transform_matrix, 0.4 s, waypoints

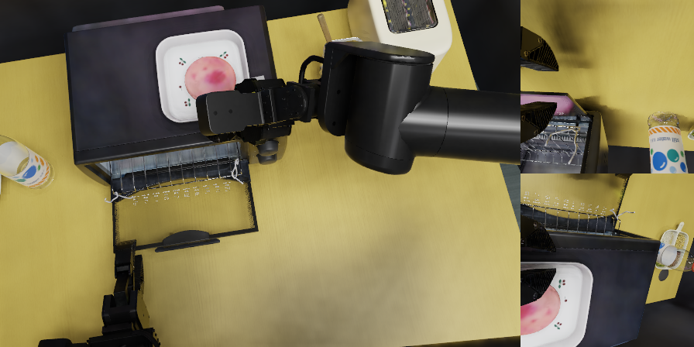R 446 82 223, 29 58 -76, 94 -4 33, 19. L 286 266 60, 82 -3 -57, 57 -2 82, 36. Camera 162 57 977, 24 -5 -97, -19 -98 0
right matrix: -0.159 0.945 0.286 0.446 0.816 -0.037 0.577 0.082 0.556 0.326 -0.765 0.223; gripper: 0.019
left matrix: 0.034 0.569 0.822 0.286 0.999 -0.019 -0.028 0.266 0.000 0.822 -0.569 0.060; gripper: 0.036

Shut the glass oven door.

right matrix: -0.082 0.935 0.344 0.444 0.801 -0.144 0.581 0.056 0.593 0.323 -0.738 0.262; gripper: 0.026
left matrix: 0.035 0.543 0.839 0.310 0.999 -0.019 -0.029 0.267 0.000 0.839 -0.544 0.104; gripper: 0.070
